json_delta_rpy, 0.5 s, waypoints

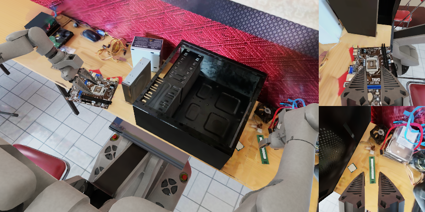R 572 -495 67, 16 7 -98, 43 -90 1, 54. L 460 341 23, 15 -50 -86, -96 -27 -1, 53. Camera 51 -282 957, 45 26 -86, 50 -86 0

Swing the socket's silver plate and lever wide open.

{"right": {"rotation": {"roll": 0.0, "pitch": 0.0, "yaw": 0.1}}, "left": {"position": {"x": 1.0, "y": -4.2, "z": 14.9}, "rotation": {"roll": 11.9, "pitch": 3.3, "yaw": 0.3}, "grip": 0.41}}
